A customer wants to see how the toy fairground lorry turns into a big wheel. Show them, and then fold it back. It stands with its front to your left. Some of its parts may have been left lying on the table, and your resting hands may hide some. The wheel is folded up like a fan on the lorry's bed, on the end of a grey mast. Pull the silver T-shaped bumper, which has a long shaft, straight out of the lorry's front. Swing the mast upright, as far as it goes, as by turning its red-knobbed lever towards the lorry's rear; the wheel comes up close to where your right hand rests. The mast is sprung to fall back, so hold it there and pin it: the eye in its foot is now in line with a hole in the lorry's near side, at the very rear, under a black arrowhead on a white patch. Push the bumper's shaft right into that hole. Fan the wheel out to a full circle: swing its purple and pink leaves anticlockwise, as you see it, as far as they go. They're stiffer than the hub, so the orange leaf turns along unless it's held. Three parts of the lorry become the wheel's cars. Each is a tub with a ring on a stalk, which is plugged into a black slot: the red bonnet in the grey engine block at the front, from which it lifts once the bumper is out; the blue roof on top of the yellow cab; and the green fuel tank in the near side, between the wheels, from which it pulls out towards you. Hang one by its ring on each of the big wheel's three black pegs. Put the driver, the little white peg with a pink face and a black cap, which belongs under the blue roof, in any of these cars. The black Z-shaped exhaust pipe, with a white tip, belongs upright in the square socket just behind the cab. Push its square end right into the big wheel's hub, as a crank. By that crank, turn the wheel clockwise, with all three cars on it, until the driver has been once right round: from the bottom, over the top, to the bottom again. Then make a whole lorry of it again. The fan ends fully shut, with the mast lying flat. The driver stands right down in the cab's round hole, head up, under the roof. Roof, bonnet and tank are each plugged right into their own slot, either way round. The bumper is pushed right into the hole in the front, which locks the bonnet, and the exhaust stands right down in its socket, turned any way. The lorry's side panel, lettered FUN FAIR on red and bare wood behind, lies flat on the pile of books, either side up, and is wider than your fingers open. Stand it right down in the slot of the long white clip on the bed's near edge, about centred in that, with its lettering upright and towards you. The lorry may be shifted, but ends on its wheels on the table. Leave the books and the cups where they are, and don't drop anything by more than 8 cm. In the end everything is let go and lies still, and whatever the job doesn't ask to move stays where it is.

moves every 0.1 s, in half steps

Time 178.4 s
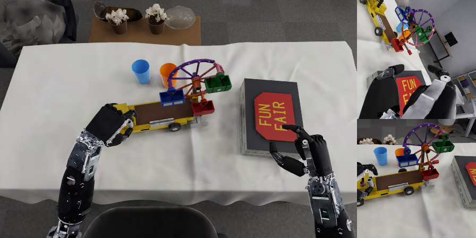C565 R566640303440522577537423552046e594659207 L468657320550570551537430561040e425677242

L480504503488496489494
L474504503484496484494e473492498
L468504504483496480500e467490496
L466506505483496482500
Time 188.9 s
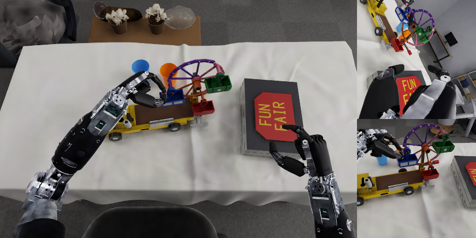C565 R566640303440522577537423552047e594659207 L492640336583553516485495599012e420652273

hold
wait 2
L502508500500500502493
L502512500
L502510498500502502493
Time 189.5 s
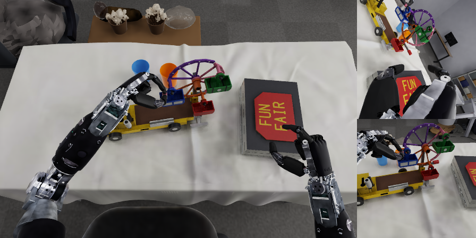C565 R566640303440522577537423552047e594659207 L492641335583554516485495599012e420652272

L500510500
L500512500
L500512500
L500510500
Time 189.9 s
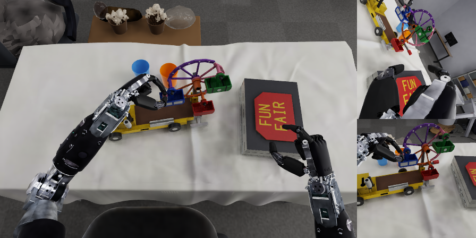C565 R566640303439522577537423552047e594659207 L492643335583554515485494599012e420653272

L500510500
L500512500
L500512500
L500512500
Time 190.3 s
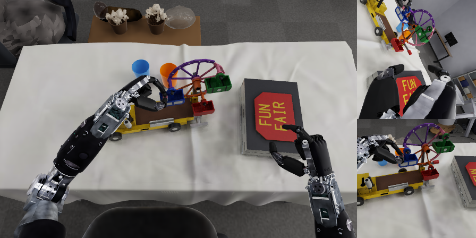C565 R566640303439522577537423552047e594659207 L492645335583554515485494599012e420653271

L500508500
L500508500
L500508500
L500510500
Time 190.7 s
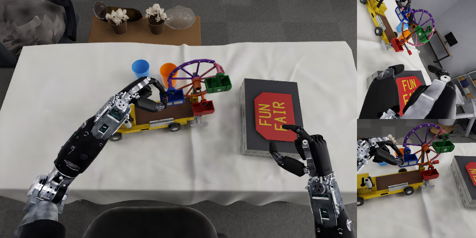C565 R566640303439522577537423552047e594659207 L492646335583554515485494599012e420654271

L500512500
L500508500
L500504500e494494501
Le494492503
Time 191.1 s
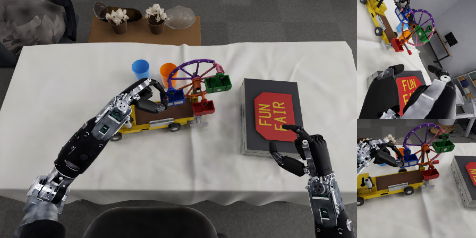C565 R566640303439522577537423552047e594659207 L492647335583554515485495599012e420654271

hold
hold
hold
R488496498503498496500 L500500500500500500516
R477492495507496491500 L500500500500500500516
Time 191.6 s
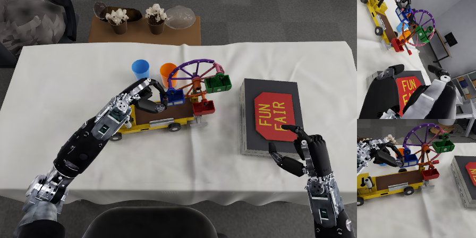C565 R565640303440522576535421551047e594659207 L492647335583554515485494599014e420654271

R471490494507494491500 L498500500500500500511
R471490496507494491500
R471490496507494491500
R483492496505496495500
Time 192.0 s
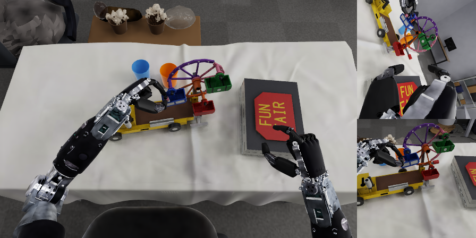C565 R560638302438523575528417548047e595659208 L492647335583554515485495599016e419654271

R482494498504496497500 L496498501
R474494501503494496500 L492494499
R470492502503492496500 L490492497
R470492500503492494500 L488490498
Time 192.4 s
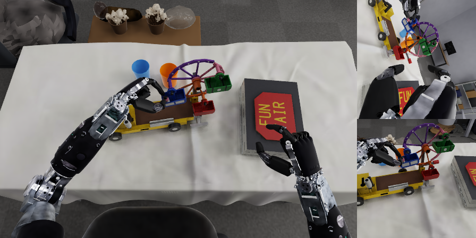C565 R555637302436523573524415547047e595659210 L490646335583554515486494599016e418653271

R470492500503492494500 L488492498
R470492500505490495500 L488494498
R470492502505490495500 L488494498
R478494501503494496500 L492494499e486488500
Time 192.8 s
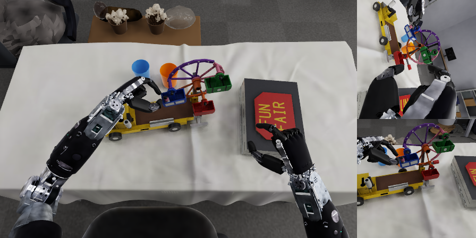C565 R549635302433523570518413546047e596659214 L488645335583554515486495599016e416652270

R478494503501494496494 L490494497500500500507e484490498
R474494503499490496494 L483492496502498500507
R470494504501490494500 L481492494502498498505
R470496504501490494500 L481496494502498498500
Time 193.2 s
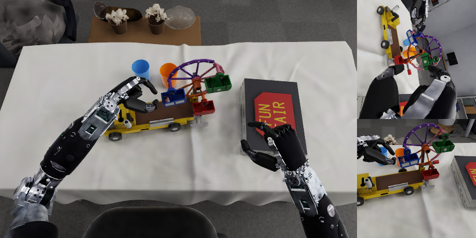C565 R544634303429525566512412546045e597659219 L485643334583553516485494599019e413651269

R472496504501490496500 L483494494
R473496506501490496500 L483494494502500498500
R473496506501490494500e510490529 L483494494504498497500
R473496506501490494500e510488529 L479496493503498496509
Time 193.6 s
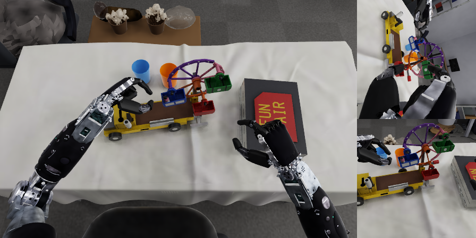C565 R538633304426527561505412546045e597658224 L482642333584552518484492598020e411652267

R475496505499490494500 L474496489503498494509e473498481
R475498505499490494500 L470498490505496493507e471498478
R475498505499490494500 L470500488505496495500
R475498505499492494500 L472500488505498495500
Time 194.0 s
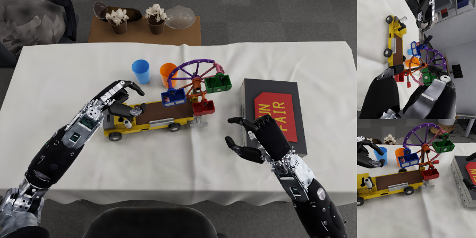C565 R533633305423531556499412547045e598657230 L476642330586547521482489598025e406652262

R476496505501492494500 L472498488505498495500
R476496505501490494500 L472498490505496495500
R484498504499492496500 L483498492
R484500504499494496500 L483500490503498496509
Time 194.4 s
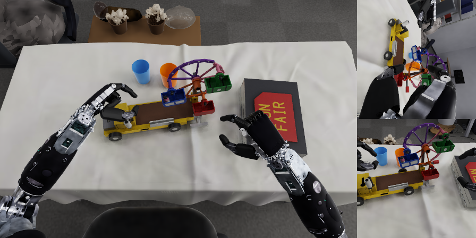C565 R529632306421534551493412547045e597657235 L472641328587544524480486597026e403654258

R480500505499492494500 L476500489505498493509
R476498505499492494500 L472504488505498493506
R477498507499492494500 L474504485505498493500
R477498507499490494500 L474504485505496493500e478498471
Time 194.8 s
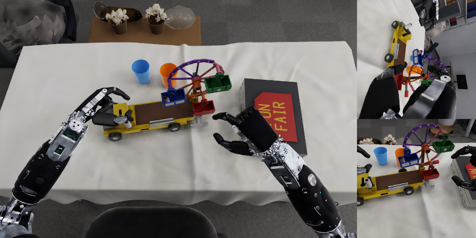C565 R525632307420538547486413547045e597656240 L467641326589538527478483596030e400655253

R476498505499490494500 L472502488505496493500e478496471
R476498505499492494500 L472504486505498495500
R484498504499494496500 L481502491
R484498504499494496494 L483504490503498496509
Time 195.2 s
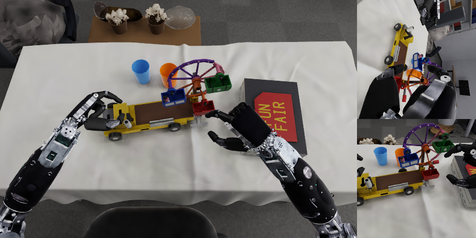C565 R521632308419541542480414546044e595655245 L462642324589534530476481595031e397655248

R480500505499492494494 L478502487507498493509
R476500505499492494500 L474506485505496493506
R478500505499492494500 L474504485505496493500
R478500505499490494500 L474504485507496493500
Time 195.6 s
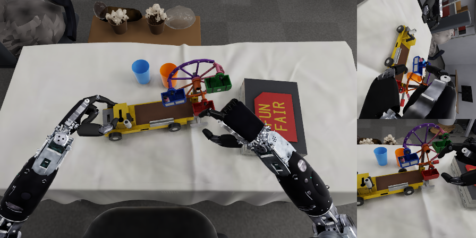C565 R517632309419545537474415546039e594654250 L457642321590527533473477593035e395657242

R478498505499490494500 L474506485505496493500
R478498505499492494500 L474506485505498493500
R484500504501494496500 L483504490503498496500
R484500504501494494500 L483504490503498496509
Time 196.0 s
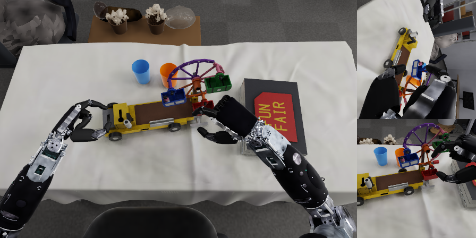C565 R514632310419549533468416544039e592652254 L453643318591522535470475592037e394658236

R480500505499494492500 L478502487505498495509
R478500505499492492500 L474506485505496495506
R479500507499492492500 L474506485507496493500
R479500507499492494500 L474506485507498493500
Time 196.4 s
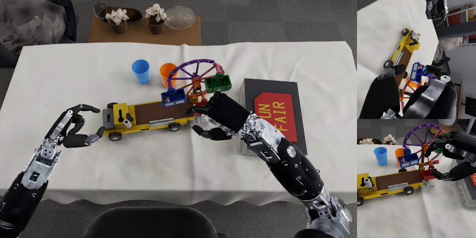C565 R510632312421554529461419543039e590651259 L448643316591516538467472590040e393658231

R478500505501492494500 L474506485505498493500
R480500505501492492500 L476506483505496493500
R486500502499494494500 L482504488503498496500
R486500502499496494500 L483504490503498496507
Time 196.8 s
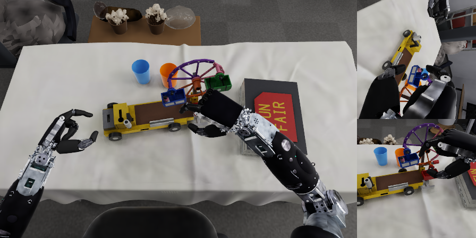C565 R507632312422557526455421541039e588649263 L443644313591511540465470589041e392659225

R482502504499494492500 L478504487505498495507
R479500507501492492500 L476506485505498493505
R478500505501492492500 L476506485505496493500
R480502505501494492500 L474506485505496495500
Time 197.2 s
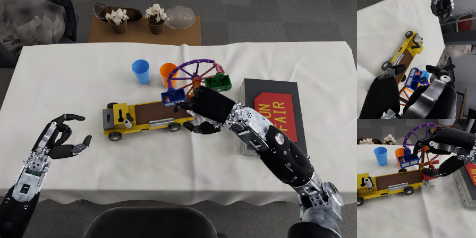C565 R503633314425562522449424539039e585647266 L438645310591505542462467587043e393659221

R480502505501494492500 L474506485505498495500
R480502505499492492500 L476506485505498493500
R486500504499494496500 L483506490
R486500504501496494500 L483504490504498497500
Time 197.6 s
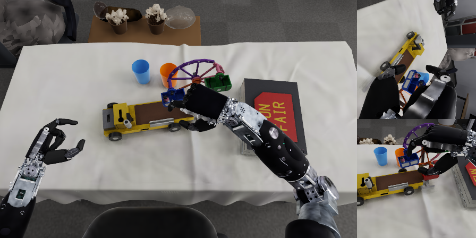C565 R500633315427566519443426537039e583645270 L434646308590500543460465585043e393660216

R482502504501494492500 L476504487505498495500
R480502505501494492500 L474506485503496496500
R480502505501494492500 L474506485503496496500
R480502505501494490500 L474504485505498495500
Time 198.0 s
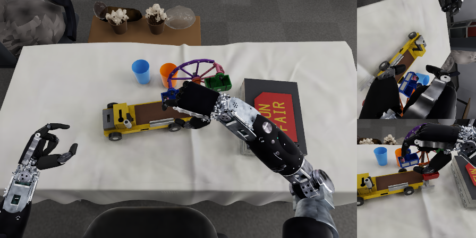C565 R497634316431570517438430534039e580643273 L429646305590496544457463583043e394660212

R480502505501494490500 L474506485505498495500
R480502505501492492500 L474506485505496495500
R486502502501494494500 L483504490
R484502502501494492494e492476515 L483502492502498498500
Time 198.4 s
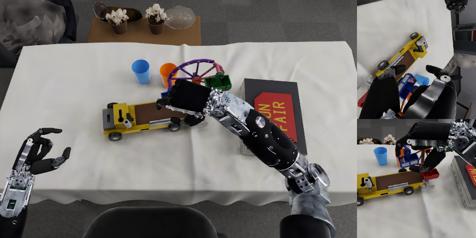C565 R493634317434574514432434531037e577641276 L425647302589492546455462581043e394660209

R478504505502494488494e489470522 L476502489504498497500
R477504509504494485500 L472504486504498497500
R475504509502492486500 L474504485504498497500
R475504507502492488500 L476502487504498497500
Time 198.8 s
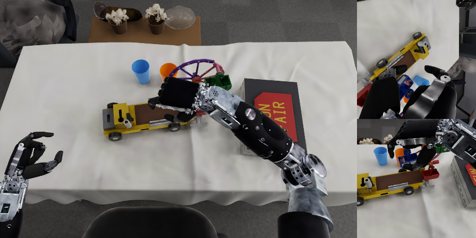C565 R489635319441580513425440527033e573635280 L420647300588488546453460579043e395659207

R475504505504492487500 L485502494
R473508506504490485500e477462521 L496502499
R471508508504490483500e475456522
R473506510506492481500
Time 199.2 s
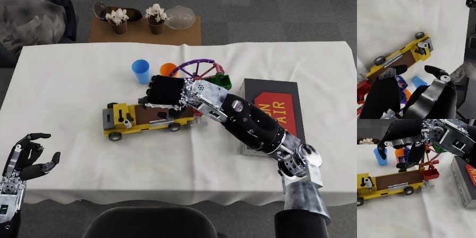C565 R484637320450586511417448521033e568630284 L419647299588488546453460579043e395659206

R480502505503496490500
R480504505503494490500
R477510507504492485500
R471510506506492483500e468462514
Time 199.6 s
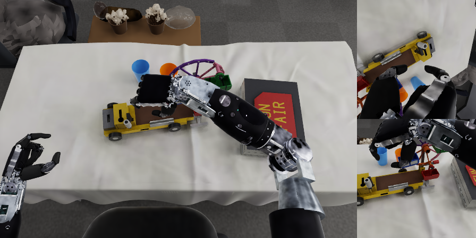C565 R480638322457590511412456516033e562626286 L419647299588488546453460579043e395659206

R473510506506492483500e469458512
R475508507508492483500
R473512506508492483500
R473514506508492483500
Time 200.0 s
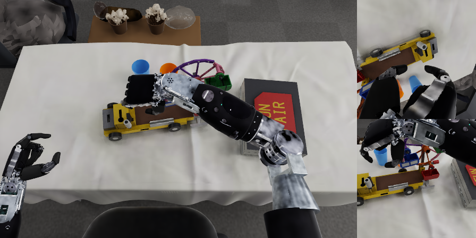C565 R475641323468594514406467509033e555620288 L419647299588488546453460579043e395659206

R475514505508492485500
R476516505508492485500e464472503
R476518503508492483500e464470503
R478516505508492483500
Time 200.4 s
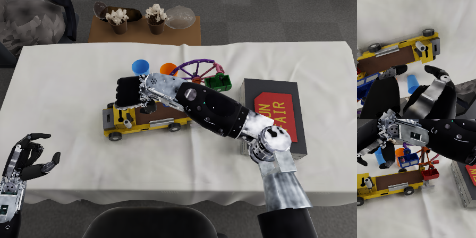C565 R470644324478596518403477502033e547616289 L419647299588488546453460579043e395659206

R476518503508492483500
R480522503508492485500
R484522500507492489500
R488522500505492489500
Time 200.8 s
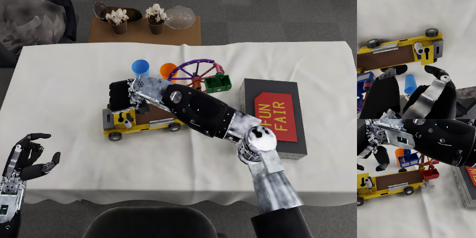C565 R467648325486597521401487496033e541615288 L419647299588488546453460579043e395659206

R488518500505492489500e475486497
R488516500505494491500e477486497
R492514501505494491500
R494512499503496494500
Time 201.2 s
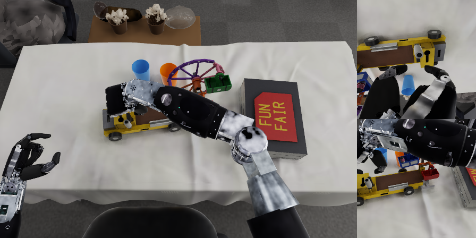C565 R465652325491597524401493491033e537614288 L419647299588488546453460579043e395659206

R496510499501496496500
R496512499
R497512496502496498500
R497512496501496496500
